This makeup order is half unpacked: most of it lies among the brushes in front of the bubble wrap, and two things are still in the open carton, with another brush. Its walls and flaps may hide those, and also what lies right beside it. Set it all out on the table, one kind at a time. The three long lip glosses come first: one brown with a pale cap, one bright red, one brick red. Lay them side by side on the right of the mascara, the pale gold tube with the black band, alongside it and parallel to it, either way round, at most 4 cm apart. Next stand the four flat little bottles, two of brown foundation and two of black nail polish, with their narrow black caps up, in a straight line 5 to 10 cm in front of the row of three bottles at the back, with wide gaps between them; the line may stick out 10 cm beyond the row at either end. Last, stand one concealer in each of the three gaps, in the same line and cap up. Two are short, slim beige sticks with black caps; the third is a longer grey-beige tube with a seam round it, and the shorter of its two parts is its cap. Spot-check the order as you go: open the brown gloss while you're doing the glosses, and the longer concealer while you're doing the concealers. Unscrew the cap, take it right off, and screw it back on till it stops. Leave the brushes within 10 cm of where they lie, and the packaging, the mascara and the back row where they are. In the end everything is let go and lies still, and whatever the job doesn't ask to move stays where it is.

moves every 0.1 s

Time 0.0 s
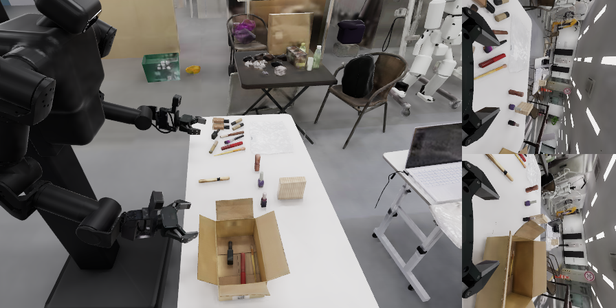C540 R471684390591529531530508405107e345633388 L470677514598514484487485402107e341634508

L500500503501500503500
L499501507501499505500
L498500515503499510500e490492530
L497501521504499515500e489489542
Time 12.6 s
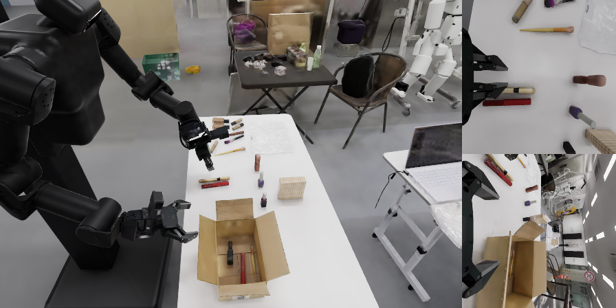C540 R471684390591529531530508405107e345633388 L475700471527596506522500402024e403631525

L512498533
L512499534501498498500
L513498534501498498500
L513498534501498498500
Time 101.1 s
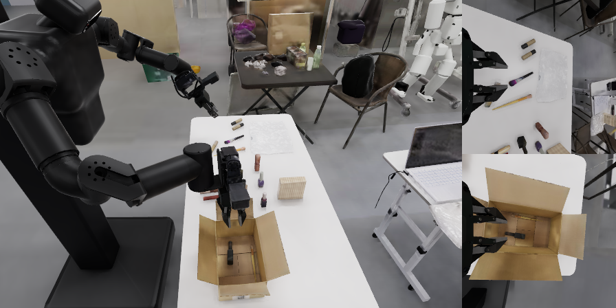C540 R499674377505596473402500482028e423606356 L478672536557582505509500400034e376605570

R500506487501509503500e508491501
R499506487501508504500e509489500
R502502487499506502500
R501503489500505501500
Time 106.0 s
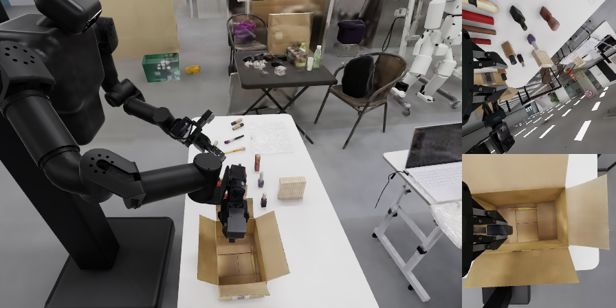C540 R497683374495599491400495499020e425602354 L489669450579525445490415448034e373639522

R506477507502499496490 L502500486496500499500
R505470512503498496490e500486488 L503499482494500497500e508501492
R506464514503498495490e501483487 L502499476493501497500e510501491
R507475507501498496490 L500500484497501499500
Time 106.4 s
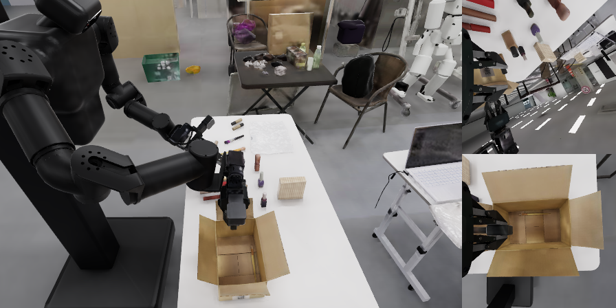C540 R498672379499600495400499496020e425597350 L490669443580518443488412454034e375639518

R505479512503498495490 L501499489497500499500
R505475518504498494490 L502498489496500498500
R505480514503498495490 L501500490e509499501
R505482515504498495490 L501500496e509498508
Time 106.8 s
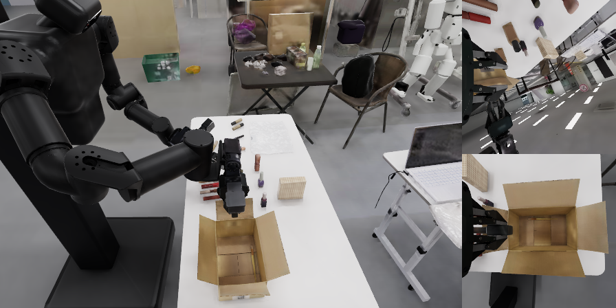C540 R499665385505600500400505493020e424596348 L491668439580515442487410458034e377640517

R505479521505497493490e499494495
R505480527506496492490e499496496
R506482526506496492490
R506488526506496492490
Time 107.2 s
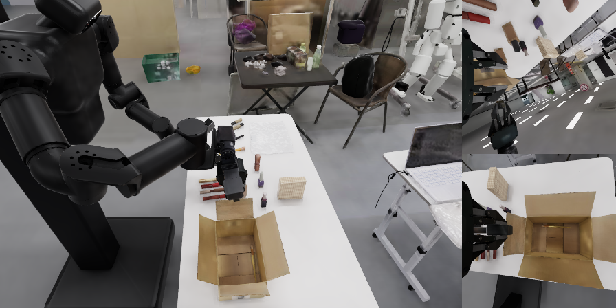C540 R500659396514599509402515488020e424595347 L491668439580515442486410458034e378639518

R504494526506496492490 Le507498508
R503500527507496493490 Le508498509
R504504528507496493490
R504510528506496492490e492523510
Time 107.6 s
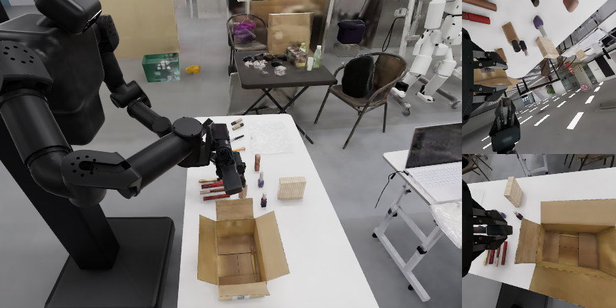C540 R502660407523595519405526485020e422599349 L491669439580515442486411458034e380639520

R503514529506496492490e490526512
R501519529507497494490
R502518523506497494490
R503512513504498496490 Le506498507
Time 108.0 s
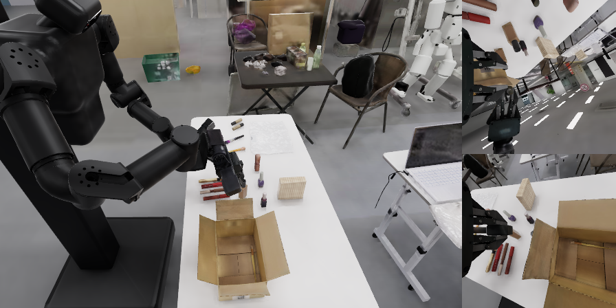C540 R502667418530591529408535482020e419607352 L491668439580515442486410458034e380639520

R502510510503499497490 Le507498508
R504509510502499496490
R503509510502499497490
R503507508502499497490e494512508
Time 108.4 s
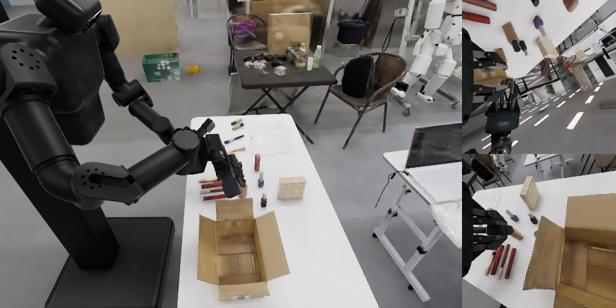C540 R502672422532589532410540481020e418609354 L491668439580515442486410458034e381638521

R503505506502500497490e494511507
R502505504
R503503503501500498490
R504503504
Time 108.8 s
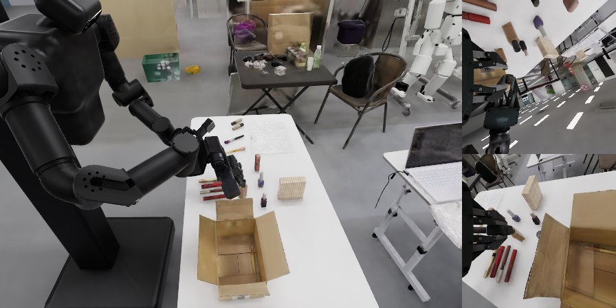C540 R502674425534588534411541482020e417612356 L491669439580515442486410458034e382638522

R503504503501499498490 Le505498505
R503503503 Le506498506
R502501500
R502499500
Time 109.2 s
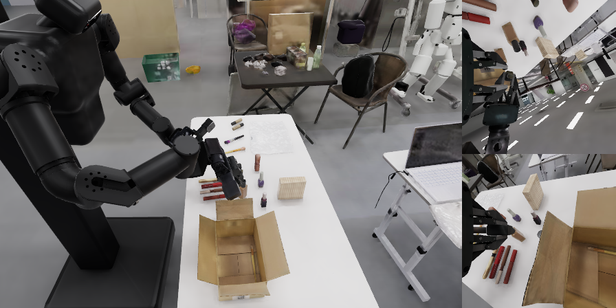C540 R502676426534587536411542481020e417613357 L491668439580515442486410458034e383638523

R503498499
R503498499
R503498499
R502498499
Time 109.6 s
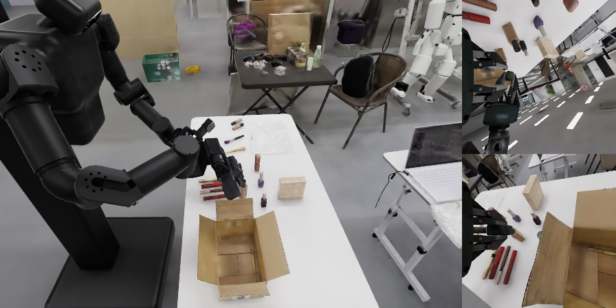C540 R502675426535587536412543481020e417613357 L491668439580515442486410458034e383638523

R501498499
R501499499
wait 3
L507501495
L515503490
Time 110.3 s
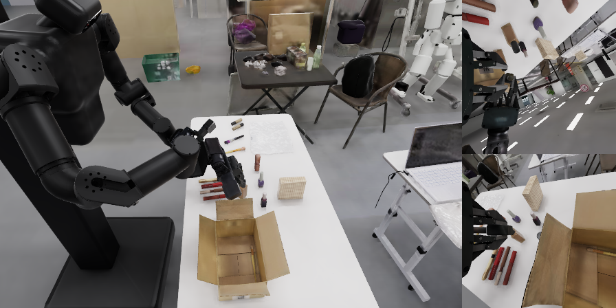C540 R503675426535587535412543481020e417613357 L493670439580515443487411457034e384638522

L517501487
L514500488
L512500489
L512500489
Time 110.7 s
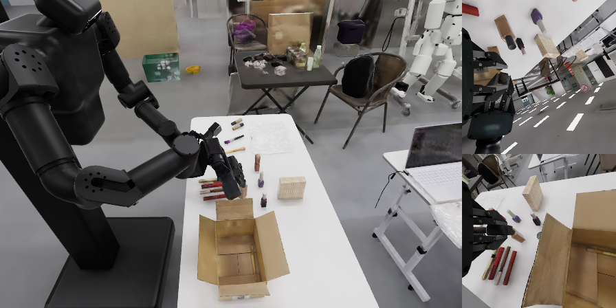C540 R503675426535587535412543481020e417613357 L498671435580515443487411457034e390638517

L510500492e514497496
L507499494e513497499
L503499496
L502499497
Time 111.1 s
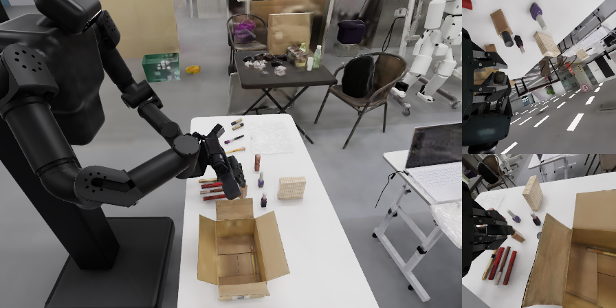C540 R503675426535587535412543481020e417613357 L501671433580515442486411457034e393637515

L501499498500500500466
L500498498499500500466
L499499498499500500478
L500500500500500500488
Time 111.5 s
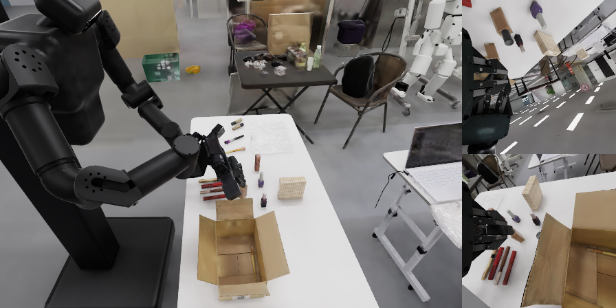C540 R503675425535587535412543481020e417613357 L501670432580515442486410458013e394637515

L500500500500500500488
L500500500500500500488
R500500501500500500514
R500500501500500500514
R500500501500500500512
hold
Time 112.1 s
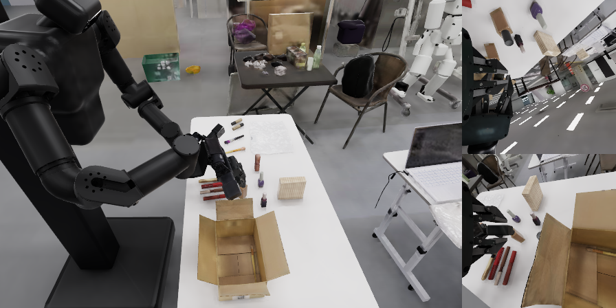C540 R503675425535587535412543481032e417613357 L501670432580515442486410458013e394637515

hold
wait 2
R498495498
R496490495
R493483491
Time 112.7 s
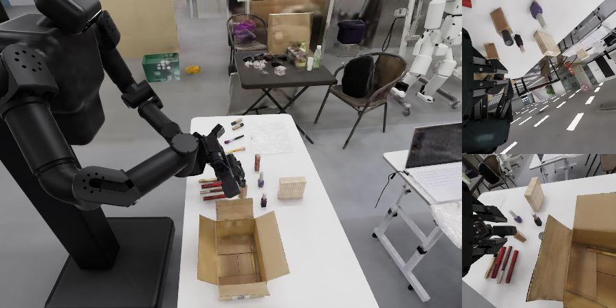C540 R501672425535587536412543481033e416612355 L501670432580515442486410458013e394637516

R491479488499500499500 Le506497505
R490481489496495495500 L500499506502499502490e507496511
R489486489493491493500 L501498511506499503490
R489494492491489492500 L503496521509497506490
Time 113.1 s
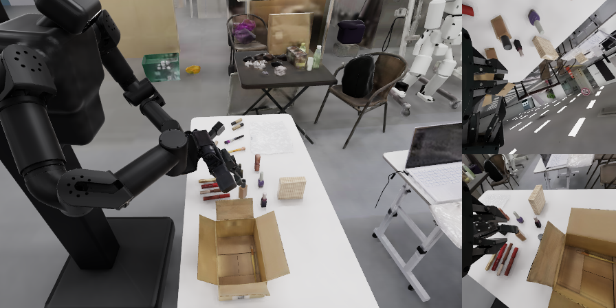C540 R497665421538586533417548470033e413609348 L501671436581523445492413452013e395635520

R491497494490488490500e491496488 L502495528512495508490
R491498495490487490500e491496489 L503493532513495508490
R490500494490487492500 L503494532513495509490
R491500493490488491500 L504496533513495509490
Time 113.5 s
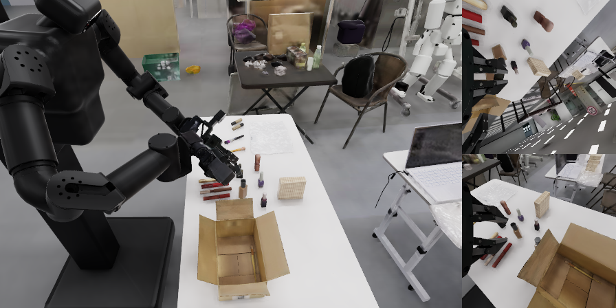C540 R494664420545585528433553449033e410606344 L501671449579544458508425435013e396633529

R492498494491488490500 L504496532513495508490
R491499495490487491500 L505499533513495509490
R492499494490487490500 L504501532513495509490
R492498495490487490500 L505503533514495508490
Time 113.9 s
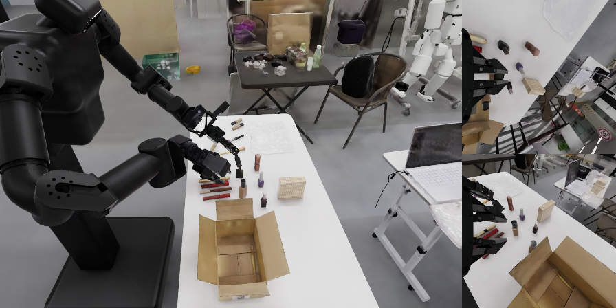C540 R491663418553581526453553430033e408603339 L502672463574562476523442422013e400629534

R491499494490488491500 L504506531513495509490
R492498495490488490500 L504509531513494509490e508496500
R492498494490488490500 L504511532513494509490e508497498
R492498495490487491500 L504514531513494509490
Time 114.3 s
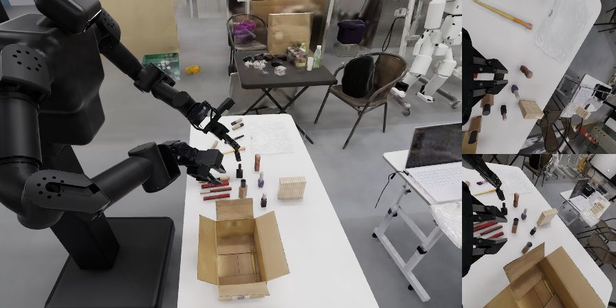C540 R488662416560576525475547416033e406600336 L503677477566575496536463414013e403627535

R492498494490487491500 L504514530513495509490
R492498494490488490500 L503516528512495509490
R492499494490488490500 L503517528512495509490
R491499495491487491500 L502519527512495509490
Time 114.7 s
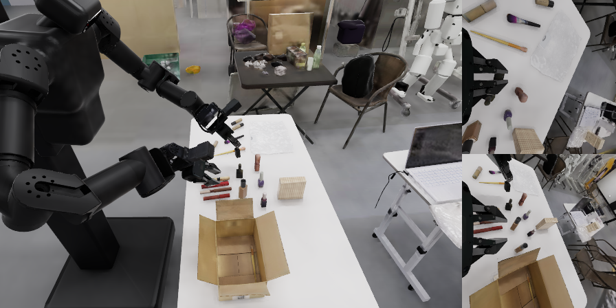C540 R484661415566570526498536407033e403596333 L504684490555582516546486413013e408625533

R492498495491489492500 L503517524510496507490
R495499496494493495500 L502511514506498505490
R495499497494493495500 L501512509504498503490
R495498495493491493500e491498495 L501514507504498503490
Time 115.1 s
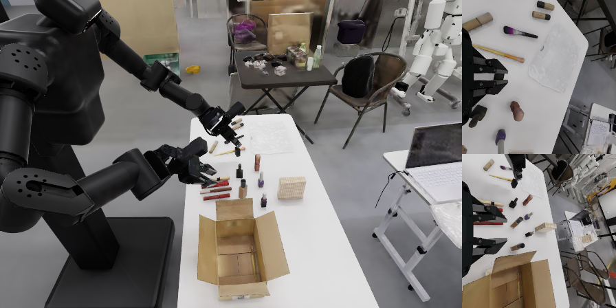C540 R482660414570566528514526404033e401594330 L505690496548584526550498414013e412624531

R495499496494492494500e491498496 L500513506503499503490
R495501495494493495500 L501510503
R494500497494492494500 L500510501
R494500496494494495500 L499509499
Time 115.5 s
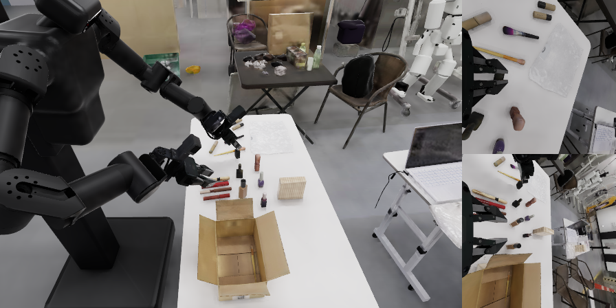C540 R480660413572562531527516405033e398593329 L505694498547584528550500414013e412624529

R496500497496496497500 L499507499
R495500497495494495500 L499506499
R494499496493491493500 L499507499
R494501496494492495500 L500506499
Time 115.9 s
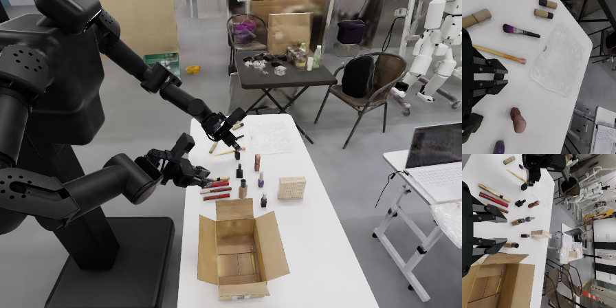C540 R478659412574558534538506408033e397591327 L505696498547584528550500414013e412625528

R496500496495495496500 L499503500
R497499497496495496500
R498500498498497498500 Le498503497
R499501497 Le498502497
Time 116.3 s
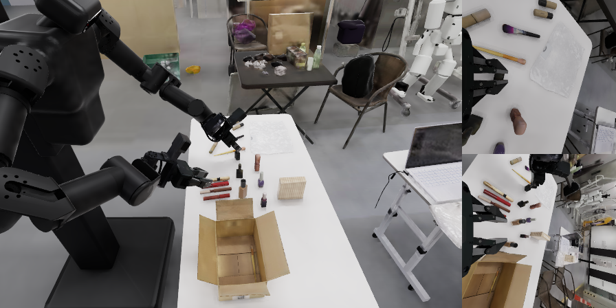C540 R477659412574557535543500410033e396590327 L505696498547584528550501414013e412625528

L499501498
hold
hold
hold
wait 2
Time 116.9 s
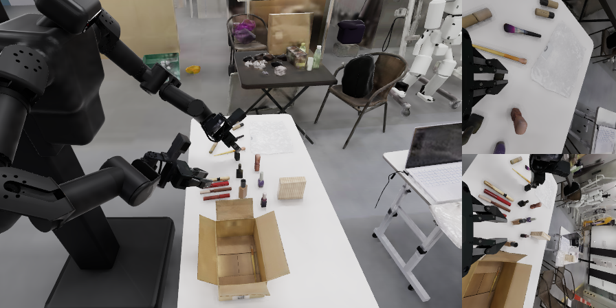C540 R477659411574557535543500410033e396590326 L505697498547584528551500414013e412625527

hold
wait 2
L500502500
L500503500
L500504500
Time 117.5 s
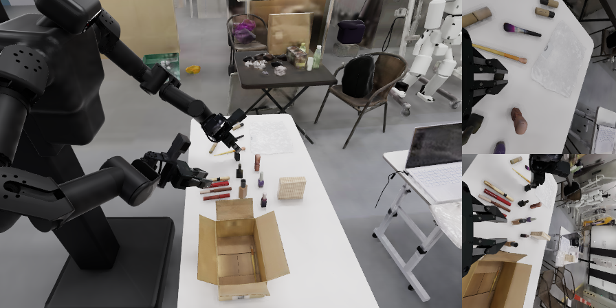C540 R477659411574557535543500410033e395590326 L505697497547584527551500414013e412625527

L500504500
L500504500
L500504500
L499504500
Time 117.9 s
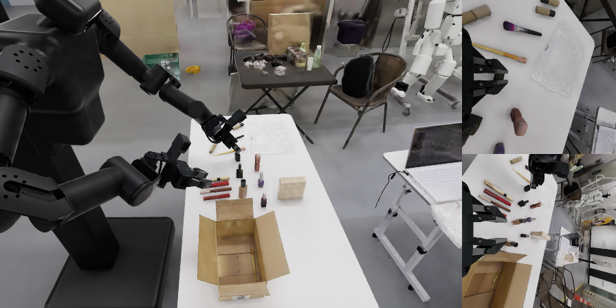C540 R477659411574557535543500410033e395590326 L505698498547584527551500414013e412626526

L500500500
hold
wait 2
L499501500500500500514
L500501500500500500513
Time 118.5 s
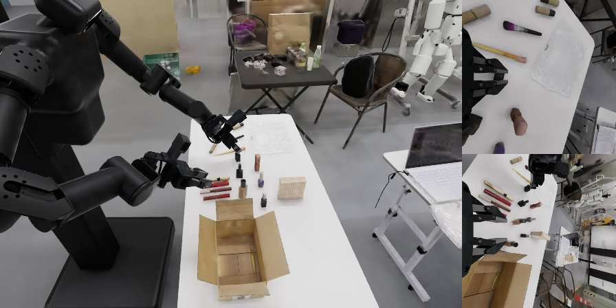C540 R477659411574557535543500410033e395590326 L505698497547584527551500414018e412626526

L500500500500500500511
hold
hold
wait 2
L498494499
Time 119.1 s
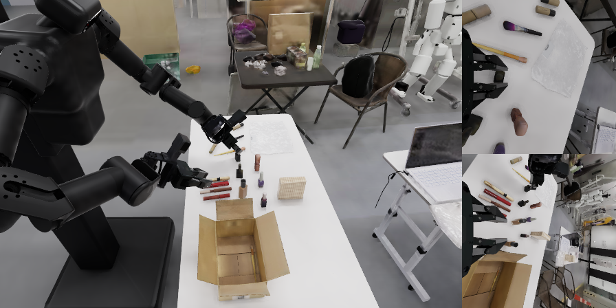C540 R477659411574557535543500410033e395590326 L505698497547584528551500414025e412626527

L496488498
L493481497
L491476497499499500500
L485482502495493503500
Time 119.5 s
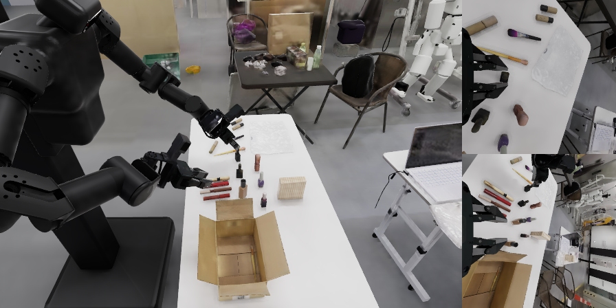C540 R477659411574557535543500410033e395590326 L501690496545585527553499415025e410626530

L480490507493489505500
L478500513492487507500
L478507514490485508500
L478509517490484507507
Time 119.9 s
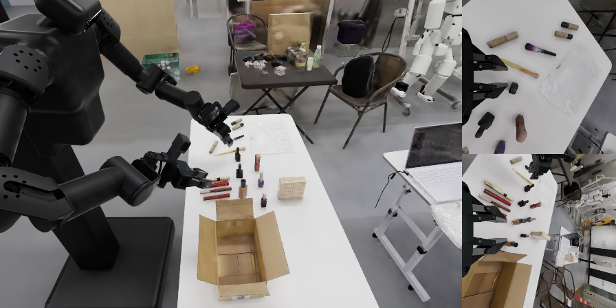C540 R477659411574557535543500410033e395590326 L493690500531592523569495428026e405627533

L478510516490485507507
L477510516491485508505
L478509516491484508500
L479509515490484508500
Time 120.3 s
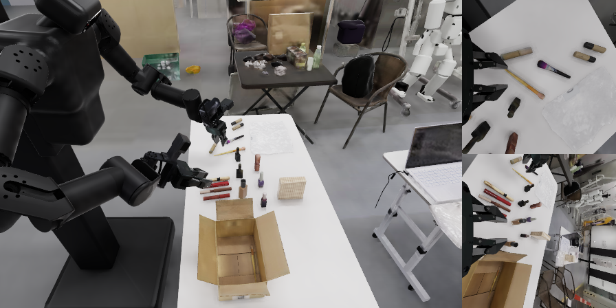C540 R477659411574557535543500410033e395590326 L483694506516598515584494446031e399629534

L480509515491486507500
L487506511495491504500
L489505509496493504500
L489504507495493504500e498496511
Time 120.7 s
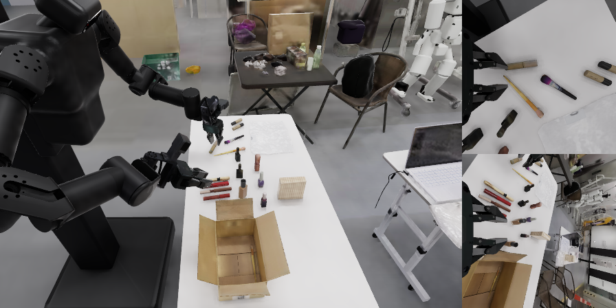C540 R477659411574557535543500410033e395590326 L477697510507600507591496458032e396630536

L491503508496493503500e499494513
L493502508498495503500
L495502505498496502500
L497502504499497501500
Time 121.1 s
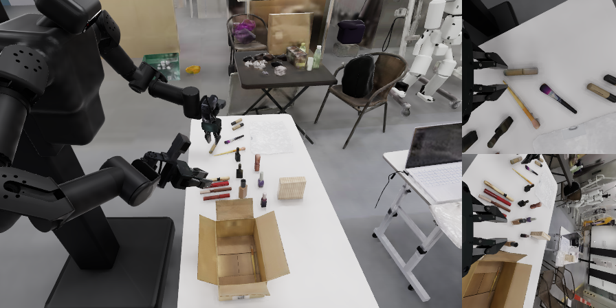C540 R477659411574557535543500410033e395590326 L475698512503600503594498465032e395629539

L496502504498497501500
L495502504497496502500e502493511
L494502505498496502500e503491513
L498500505500498501500
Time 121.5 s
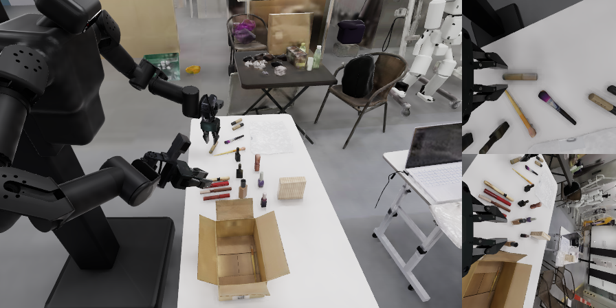C540 R477659411574557535543500410033e396590326 L472699513500600500595500470032e395627542

hold
hold
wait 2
R500499505500499503500 L500504501
R500498510500498505500 L500509501
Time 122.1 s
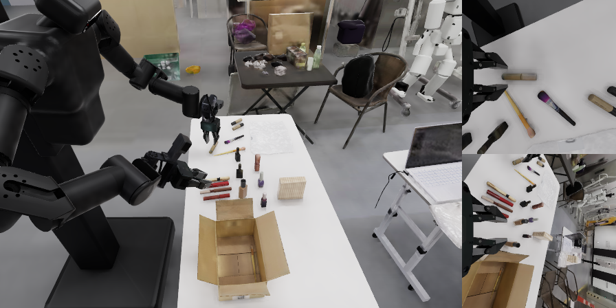C540 R476660412572560535543501410033e397590327 L472700514500600500596500471032e395627542

R502492521501496508500 L500517501
R502491528501495513500 L500524500e506499498
R505487532501495513500 L499522500e507498499
R506486532501495512500 L499517502
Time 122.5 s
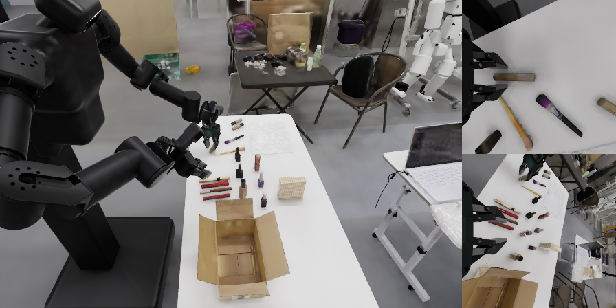C540 R475658423556573540548511413033e405590331 L472708514500600500596500471032e397627541

R506487532501494513500 L500513501
R506488531501494513500 L500511498
R507487531501495513500 L500507498
R506488531501495514500 L500505499
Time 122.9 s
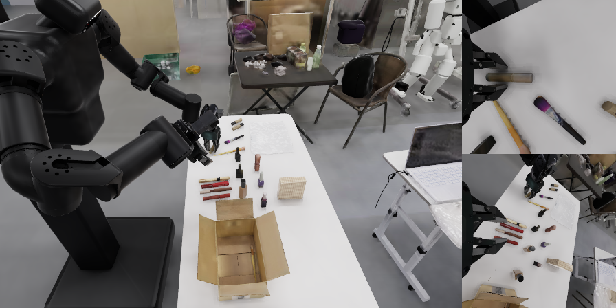C540 R475655435534583544551523417033e418591340 L472712514500600500596500471032e398627540

R506489531501495513500e530504530 L500503499500500500468
R506490530501495513500e529503532 L500501499500500500468e504496504
R504492524502497510500 L500501499500500500480e504495505
R505493516501498505500 L499501501501501500483
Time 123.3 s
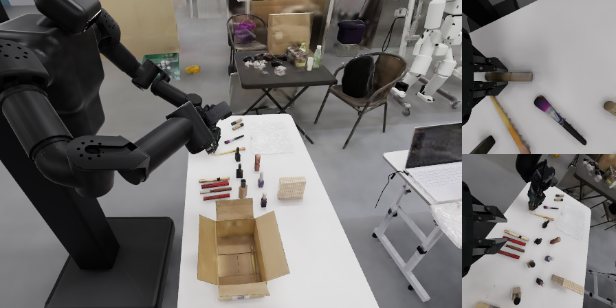C540 R476652445517586547552533421033e428591350 L473712514500600500596500471018e399626541

R502497507 L499494500500501500483
R501499503 L499488500500500500483
L501480499500501499490
L501475496500502498490
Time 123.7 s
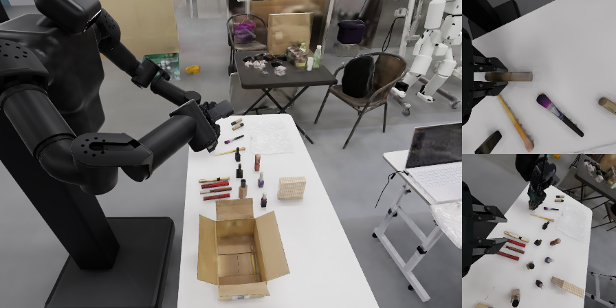C540 R476651446516587547552533421033e429591351 L472706513501600500595499470018e398625543

L500476488499506493490
L499479480499511490490e491492517
L496484475499514489490e491493515
L496487473499515487490
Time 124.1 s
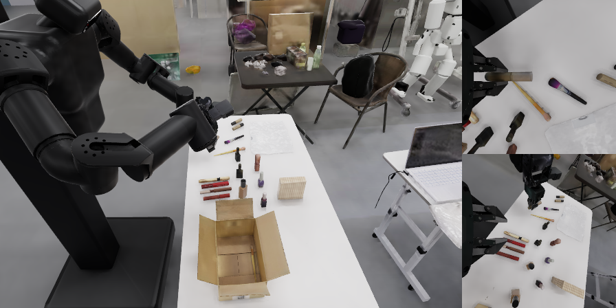C540 R476651446516587547552533421033e429591351 L473698505517599497588484455018e394623548

L495489472498515487490
L493489472498515488490
L494488473499514488490
L494489472499514488490
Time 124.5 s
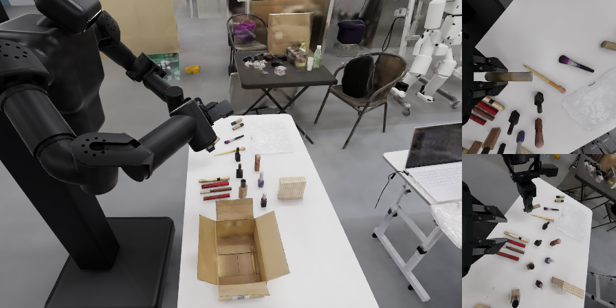C540 R476651446516587547552534421033e429591351 L473692494535593490572467439018e390622551

L494489471499515488490
L494489472499515488490
L495489472498515488490
L494489472498515488490
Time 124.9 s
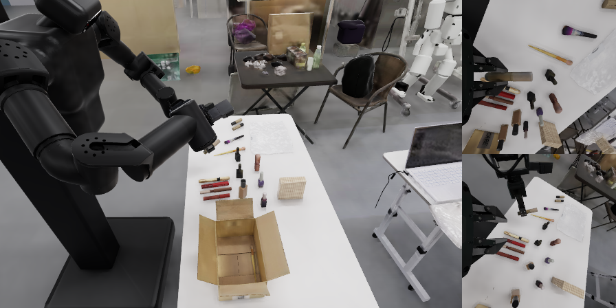C540 R476651446516587547552534421033e429591351 L472687482549585480549454426018e388621553

L494489472499514488490
L494489472499514489490
L495489471498515488490
L496488472498515487490
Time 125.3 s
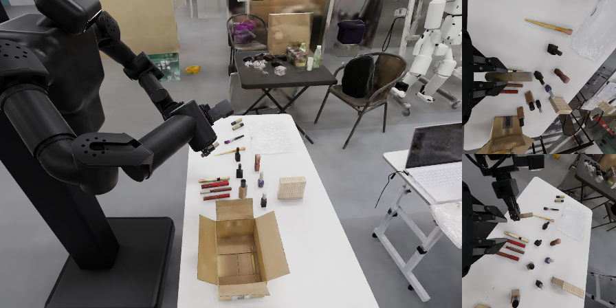C540 R476651446516587547552534421033e429591351 L471681470558574466523445419018e388621554

L495488473499514488490
L495488472499514488490
L496488472499514488490
L496489475499513490490e500503496
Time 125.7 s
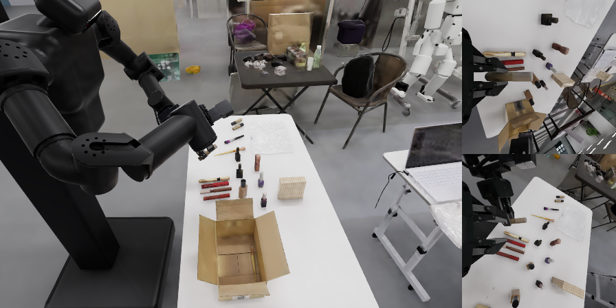C540 R476651446516587547552534421033e429591351 L470676459563562453495443418018e389621553

L497493483499509493490e499503497
L498494487499506494490
L498495487499507495490
L497495487499507496490
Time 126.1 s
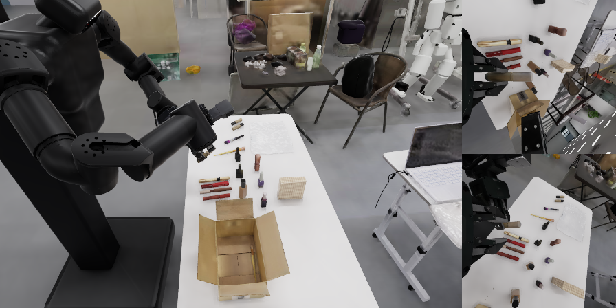C540 R476651446516587547552534421033e429591351 L469673453563556446482443420018e389622552

L499496490499505495490
L498497491499504496490
L498499494
L499498494500503498490
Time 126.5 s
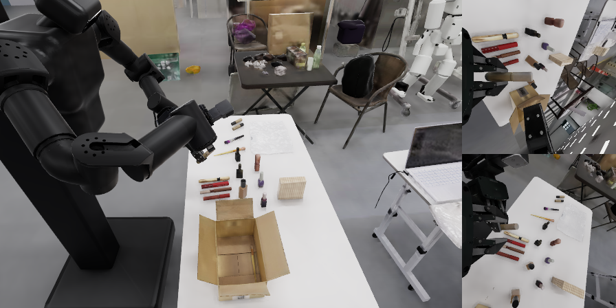C540 R476651446516587547552534421033e429591351 L469672451563552443475444421018e389622552

L498497493500504497490
L498497492499504497490
L498498493499503498490
L499499497
